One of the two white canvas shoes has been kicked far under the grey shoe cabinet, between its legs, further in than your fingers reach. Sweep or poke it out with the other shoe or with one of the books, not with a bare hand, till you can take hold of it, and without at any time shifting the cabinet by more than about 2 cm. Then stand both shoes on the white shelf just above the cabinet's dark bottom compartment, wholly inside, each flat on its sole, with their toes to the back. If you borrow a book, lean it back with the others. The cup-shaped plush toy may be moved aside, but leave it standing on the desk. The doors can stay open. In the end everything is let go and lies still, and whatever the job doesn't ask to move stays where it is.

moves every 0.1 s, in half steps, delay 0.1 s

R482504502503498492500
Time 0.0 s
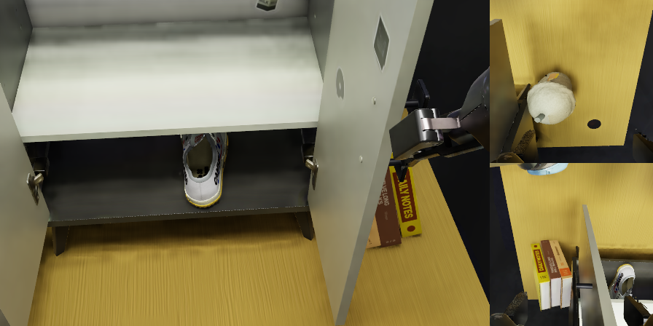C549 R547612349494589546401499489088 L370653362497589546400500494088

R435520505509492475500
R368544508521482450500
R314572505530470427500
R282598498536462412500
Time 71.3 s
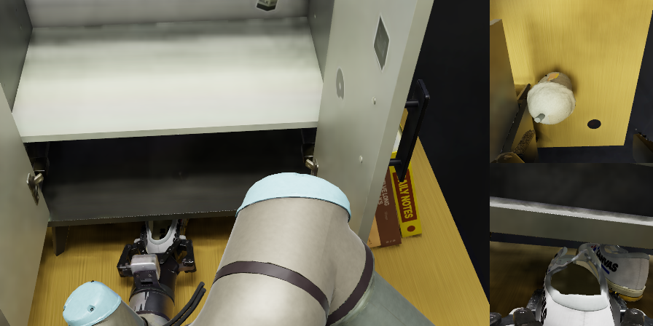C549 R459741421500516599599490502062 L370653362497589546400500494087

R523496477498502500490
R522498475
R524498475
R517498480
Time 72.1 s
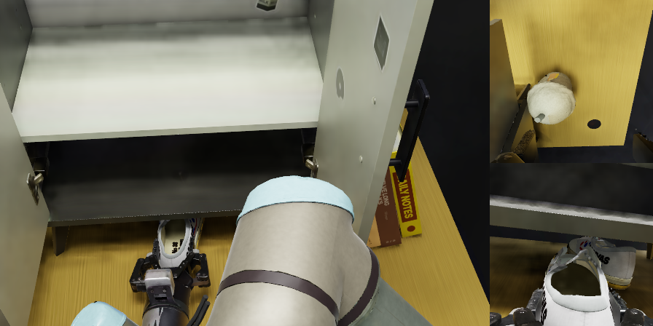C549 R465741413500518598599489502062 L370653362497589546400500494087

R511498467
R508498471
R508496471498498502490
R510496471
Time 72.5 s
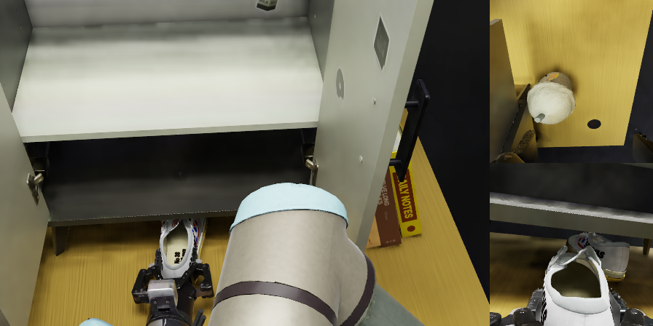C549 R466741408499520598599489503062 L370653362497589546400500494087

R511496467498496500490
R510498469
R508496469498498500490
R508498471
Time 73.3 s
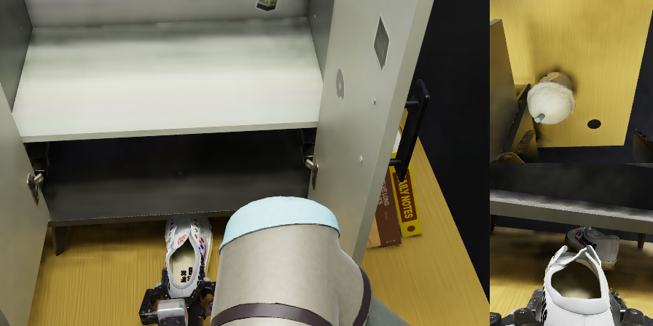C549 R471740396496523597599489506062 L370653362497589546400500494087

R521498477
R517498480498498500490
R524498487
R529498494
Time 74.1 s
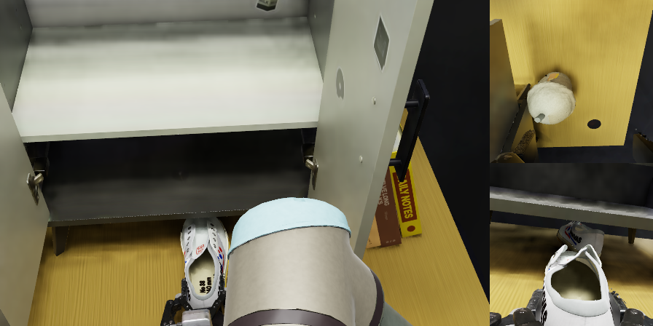C549 R480740392494525597599490509062 L370653362497589546400500494087

R530500500
R532498500500498500490
R534500501
R534498501
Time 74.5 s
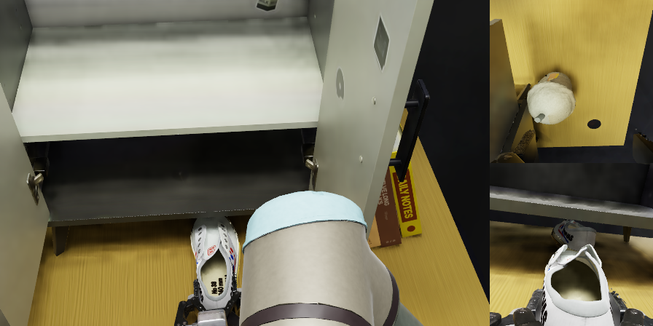C549 R485740392493525597599490510062 L370653362497589546400500494087

R534500501498500500490
R532498502
R530500502
R528500502500498500490
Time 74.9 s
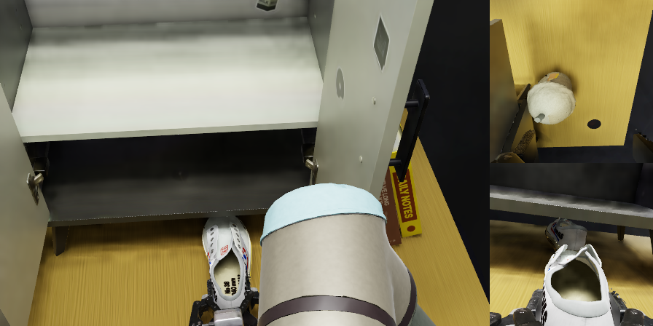C549 R491740392493526596599490510062 L370653362497589546400500494087

R528500500
R526500502
R522500501
R520500501498500500490
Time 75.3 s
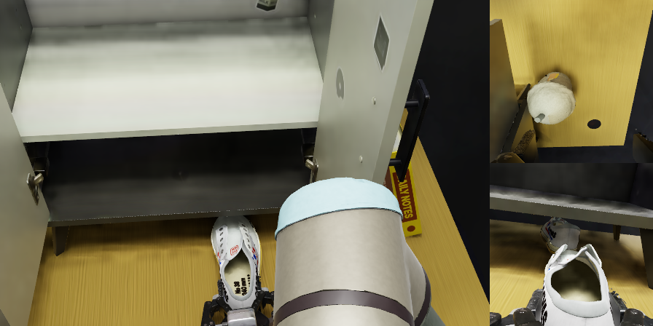C549 R495740392492526596599490511062 L370653362497589546400500494087

R520498501
R518500500
R518500502
R514500502
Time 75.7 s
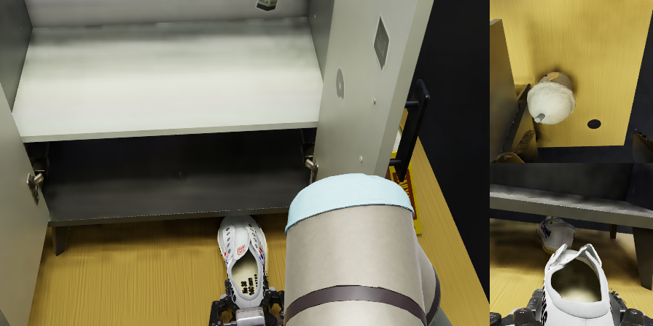C549 R498740392492527596599490511062 L370653362497589546400500494087

R514498502
R512500500500498500490
R512500500
R510500499
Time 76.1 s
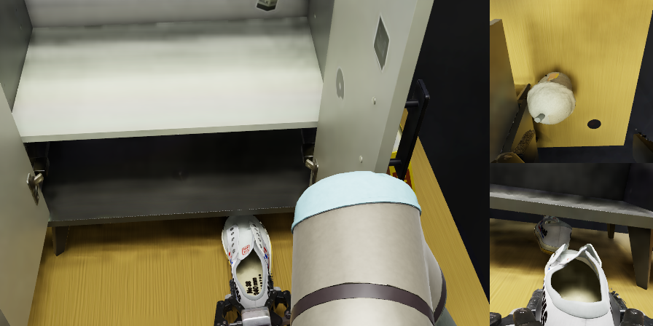C549 R500740392491527596599490512062 L370653362497589546400500494087

R508500501
R508500501
R508500501
R510498501
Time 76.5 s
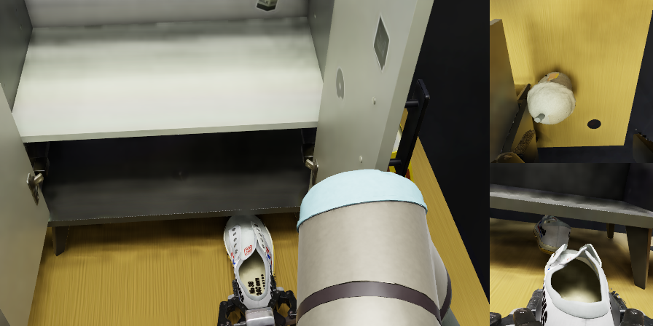C549 R501740392491527596599490512062 L370653362497589546400500494087

R510500501
R508500501
R508500501
R508500501
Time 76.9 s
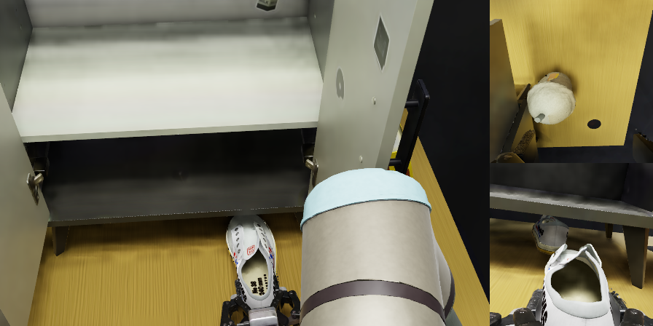C549 R502740392491527596599490512062 L370653362497589546400500494087

R508500501
R508500501
R508500501498500500490
R508500499
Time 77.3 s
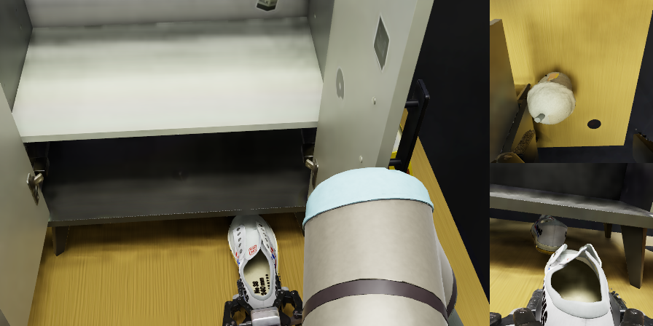C549 R504740392491527596599490512062 L370653362497589546400500494087

R506500499
R504500501
hold
hold
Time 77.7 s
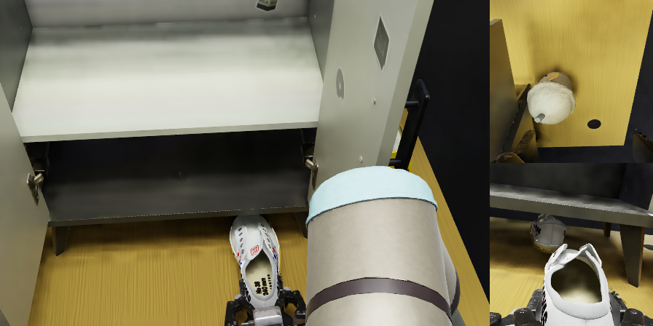C549 R504740392491527596599490512062 L370653362497589546400500494087

hold
hold
R507500511
R509500521
R512500530
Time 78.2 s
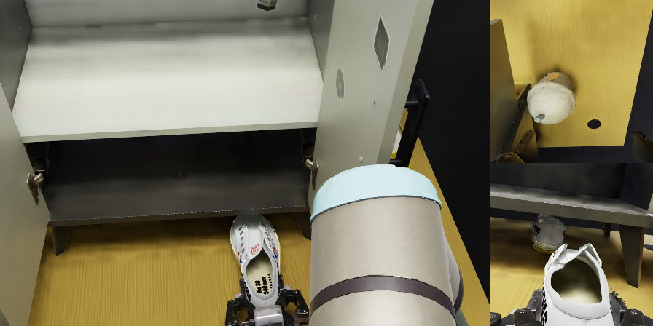C549 R505740394491527596599490512062 L370653362497589546400500494087

R512502532498502498490
R510502528
R506502529
R504500529
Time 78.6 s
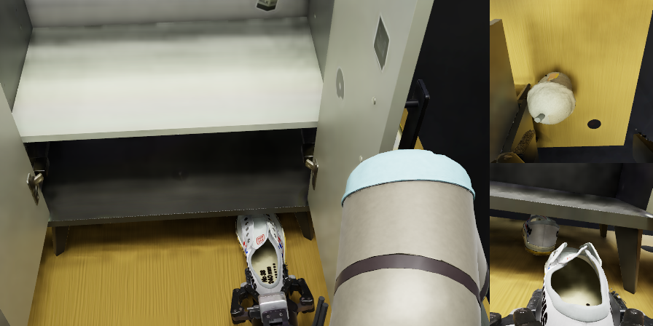C549 R507741399492528596599489512062 L370653362497589546400500494087

R504500533
R504500533500502502490
R502500529
R500500528
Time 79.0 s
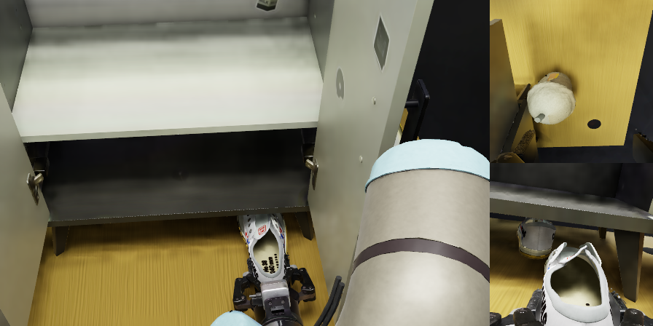C549 R508741404492528596599490511062 L370653362497589546400500494087

R498500530
R495500534500498500490
R495500534
R496500530
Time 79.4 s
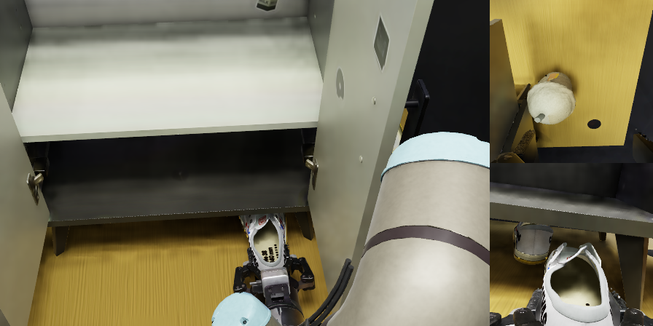C549 R508741410492528596599490511062 L370653362497589546400500494087

R494500529
R494502529500498498490
R493502533
R493500533498498500490
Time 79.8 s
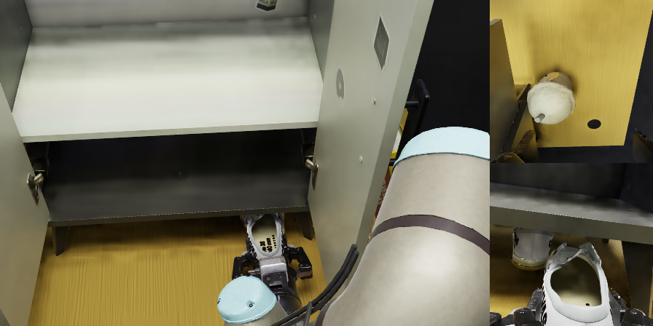C549 R507741416491528595599489512062 L370653362497589546400500494087

R494502529
R494502527500498500490
R494502529
R491500533500496500490
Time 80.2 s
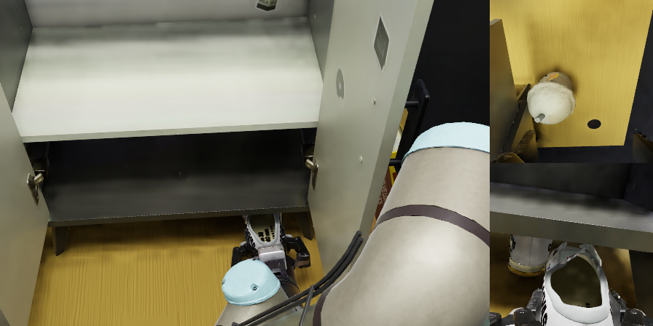C549 R506741421490529595599490513062 L370653362497589546400500494087

R491502533
R494502529
R487502508500492500490
R481500489500486500490
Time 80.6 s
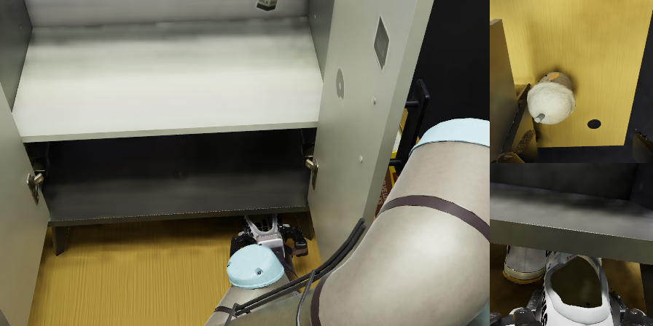C549 R505741426488529595598490515062 L370653362497589546400500494087

R479500479500484500490
R477500479500486500490
R475500476500484500490
R477500479500484500490
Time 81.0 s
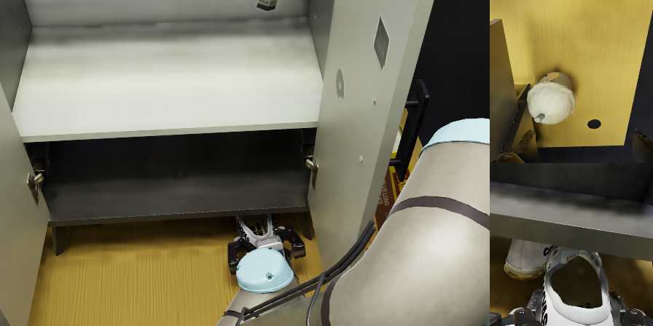C549 R501741422479529593596490525062 L370653362497589546400500494087

R479498479500484500490
R477498479500484500490
R479498479500484500490
R486500500500494500490
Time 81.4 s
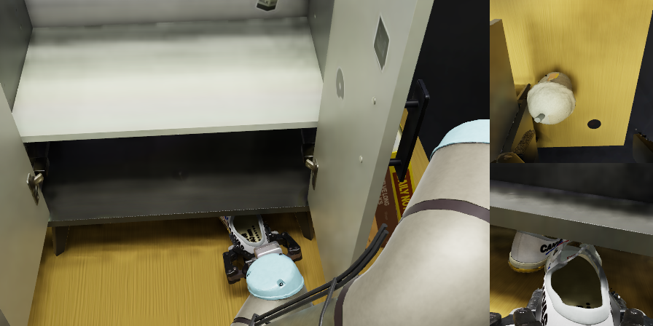C549 R498741418470529591593490534062 L370653362497589546400500494087

R493500519500502500490
R498500532500508500490
R500500532500506500490
R501502535500506500490
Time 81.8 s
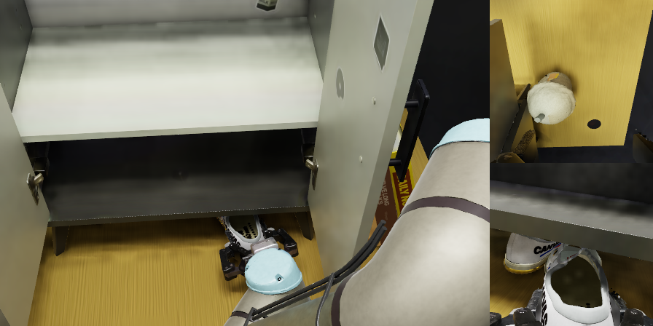C549 R497741422471529591594490533062 L370653362497589546400500494087

R501502524
R499502522500506498490
R499500524500506498490
R499500534500508500490
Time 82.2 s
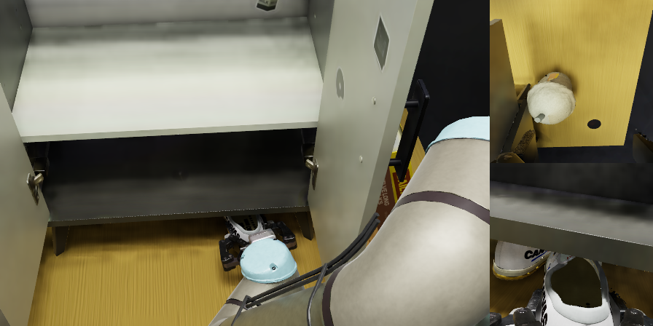C549 R497741426474529592595490530062 L370653362497589546400500494087

R501502535500506500490
R499502534500506500490
R501502522
R489502507500494500490
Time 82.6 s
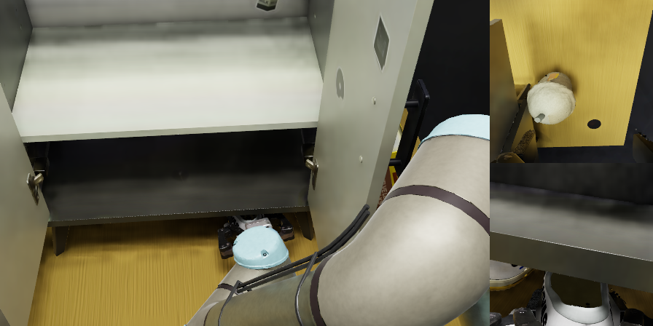C549 R497741433479529593596490525062 L370653362497589546400500494087

R477502491500486500490
R473500488500484500490
R473498488500486500490
R471498488500486500490
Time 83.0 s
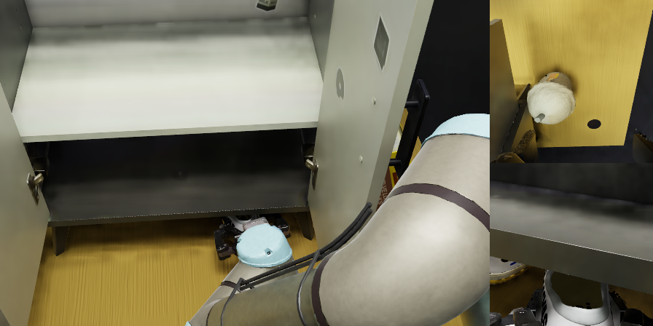C549 R494741432472529591594490532062 L370653362497589546400500494087

R468500485500484500490
R474500486502486500490
R474500486502488500490
R472498486500490500490
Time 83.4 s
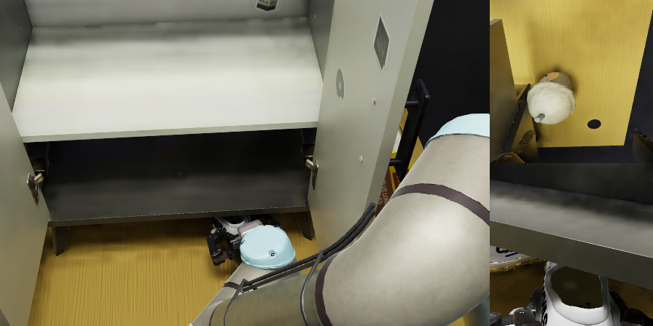C549 R489741429464529589591490540062 L370653362497589546400500494087

R466498485500490500490
R464498483500490500490
R470498486500490500490
R481500479
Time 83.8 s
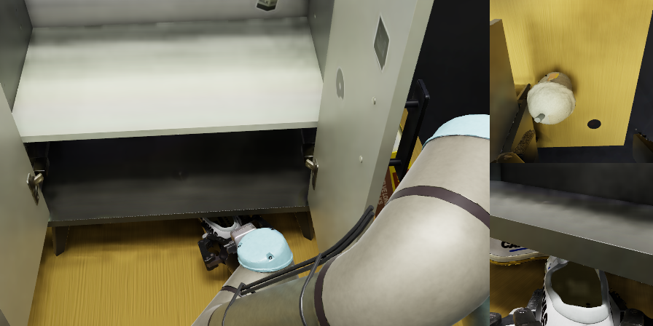C549 R483741426459529586588490546062 L370653362497589546400500494087

R490500472500498500490
R494500467
R496498467
R496498467502500502490
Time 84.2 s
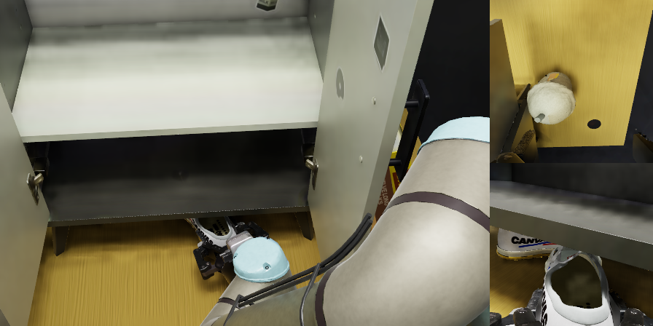C549 R482741421458529586588489547062 L370653362497589546400500494087

R496498467
R496498467
R496498473502502500490
R496498473
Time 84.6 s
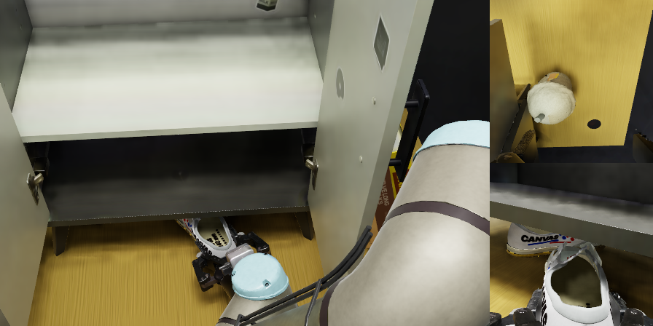C549 R482741416458528586588490546062 L370653362497589546400500494087

R496498471
R496498467
R496498467
R496498467502500502490
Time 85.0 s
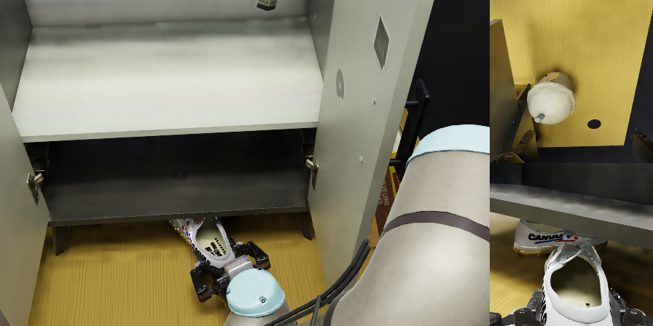C549 R482741411459528587588489545062 L370653362497589546400500494087

R497498465
R496498467502502500490
R496498473
R496498473
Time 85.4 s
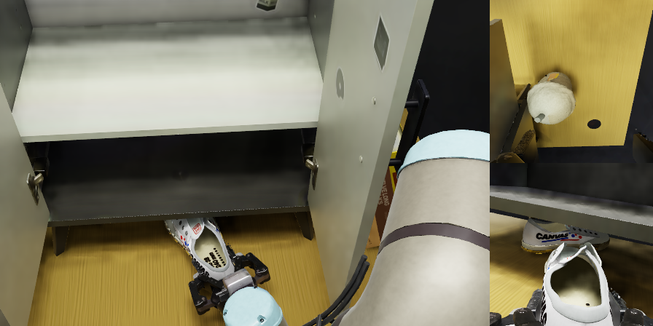C549 R481740404459527587589489544062 L370653362497589546400500494087

R496498471
R496498467502500502490
R496500467
R494498467
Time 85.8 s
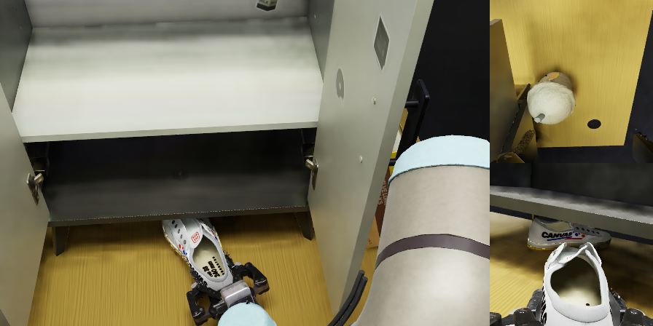C549 R481740399459526588589490544062 L370653362497589546400500494087

R494498467502502500490
R496498467
R498500473
R491500475
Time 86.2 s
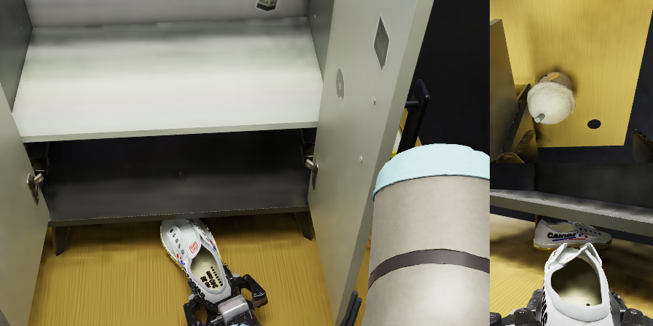C549 R480740394460525588590490543062 L370653362497589546400500494087

R485500474
R482500471502502500490
R482500471
R480500471
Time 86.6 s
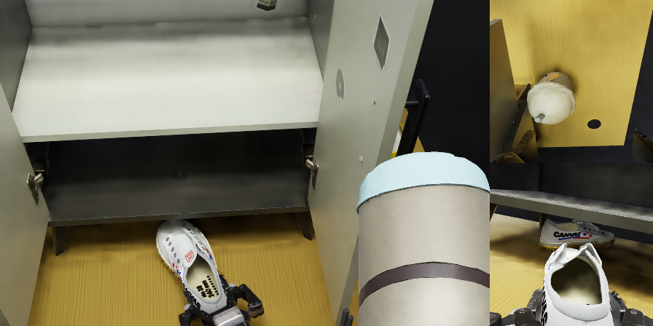C549 R478740389461524589590489542062 L370653362497589546400500494087

R480500471
R480500471502500502490
R485500478
R480500481
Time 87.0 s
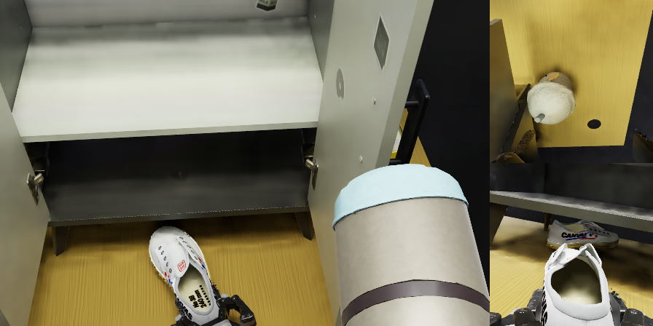C549 R475740384461524589590490542062 L370653362497589546400500494087

R478500485
R468500483500502500490
R470500484
R470500482
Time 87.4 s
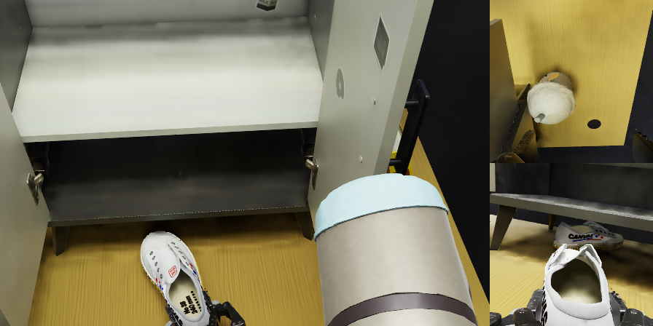C549 R470740381462523589591490541062 L370653362497589546400500494087

R470500482
R470500482502502500490
R476500487
R475500491
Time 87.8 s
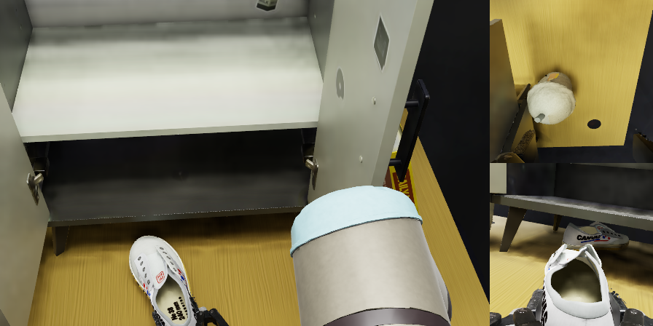C549 R465739378463522590591490540062 L370653362497589546400500494087

R471502494
R465502493
R467500493502502500490
R467500493
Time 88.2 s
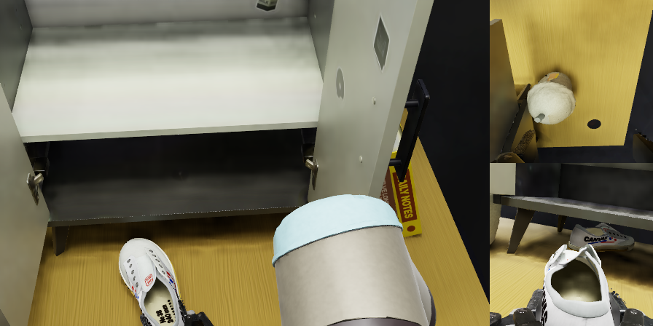C549 R460739377463522590591490540062 L370653362497589546400500494087

R467500493
R467502493
R475500494
R478502499500502500490
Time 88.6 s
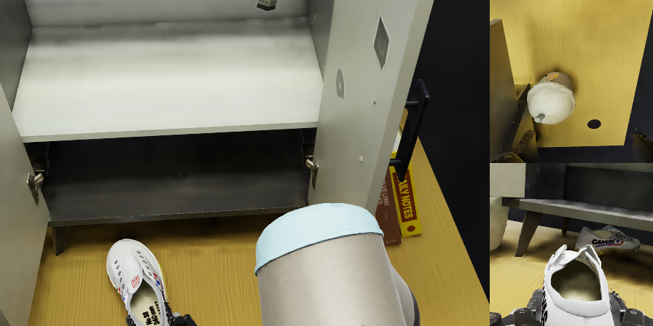C549 R455739376463522591591490539062 L370653362497589546400500494087

R479500503
R477502507
R481500507502502500490
R483502508
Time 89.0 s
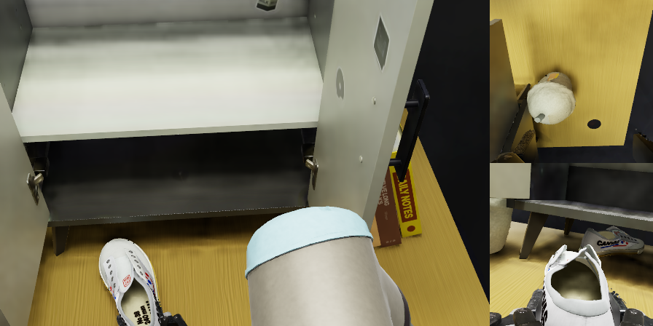C549 R451739377464521591592490538062 L370653362497589546400500494087

R485500506
R487500506
R487502504
R487502504
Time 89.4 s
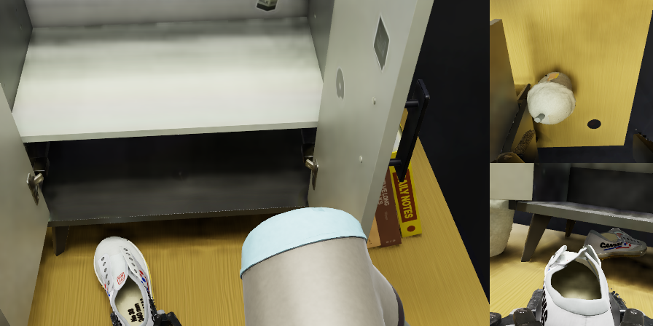C549 R449739378465521591592490538062 L370653362497589546400500494087

R489502505500502500490
R489500505
R492502503
R492502503
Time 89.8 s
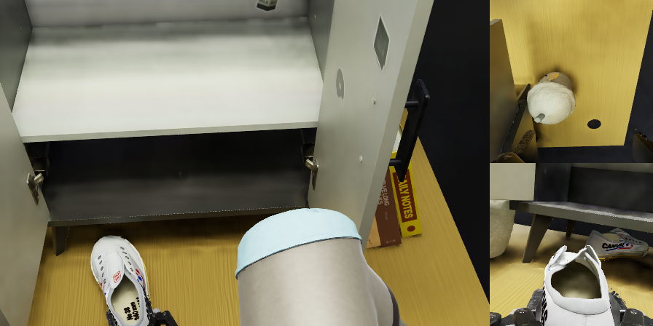C549 R447739379466521592592490537062 L370653362497589546400500494087

R494502503
R494500503
R494500501
R494502501
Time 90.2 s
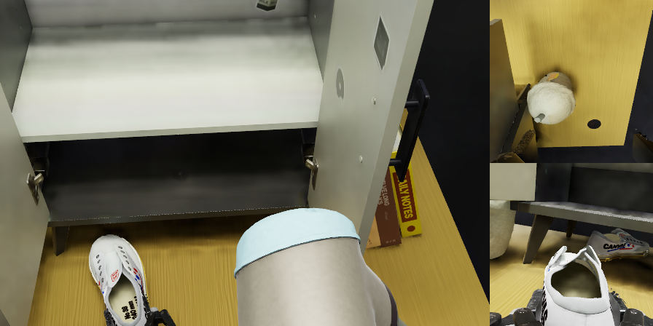C549 R446739379466521592592490537062 L370653362497589546400500494087

R494502501
R494502503
R494502503
R494502503
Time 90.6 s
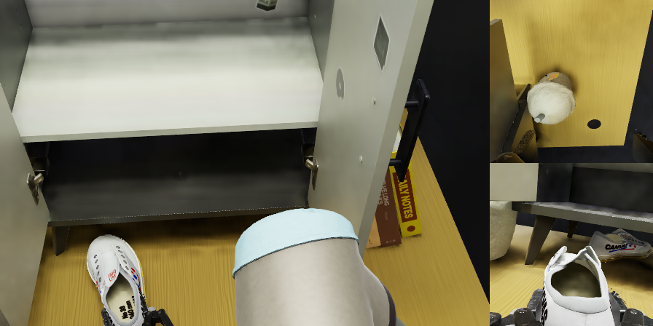C549 R445739380466521592592490537062 L370653362497589546400500494087

R494502501
R494500501500502500490
R494502503
R496500501
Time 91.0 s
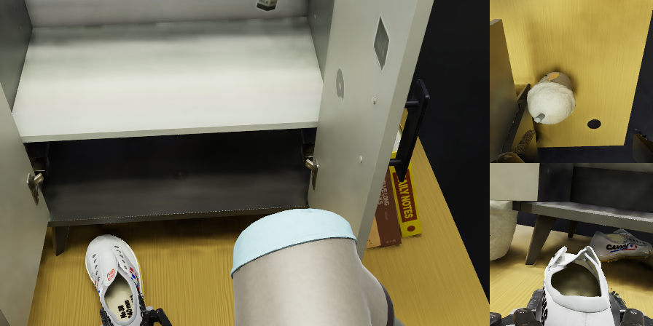C549 R444739380466521592593490537062 L370653362497589546400500494087

hold
hold
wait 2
R496502512502498500490
R493502523
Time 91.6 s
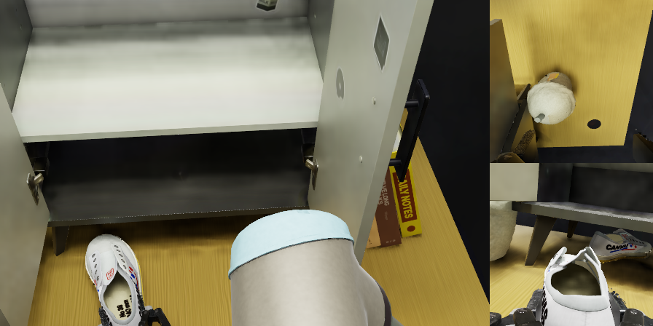C549 R444739380466520592593490536062 L370653362497589546400500494087

R493502533502496500490
R493500533502496500490
R493500533502494500490
R494500531
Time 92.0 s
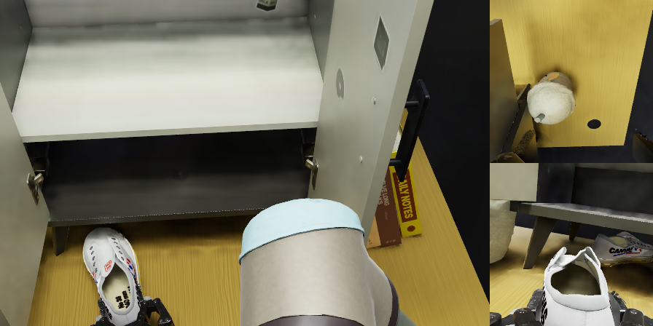C549 R442740386464519591592490539062 L370653362497589546400500494087

R494500531502496500490
R491500533502496502490
R493502533
R495504534502496500490
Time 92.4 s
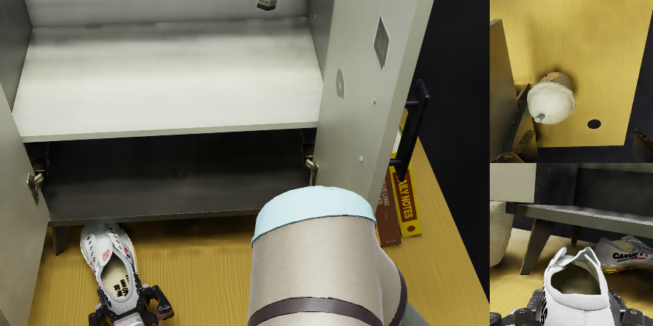C549 R441740391461518590591490541062 L370653362497589546400500494087

R494502531502496500490
R491502533502494500490
R492502531
R487502533502496500490
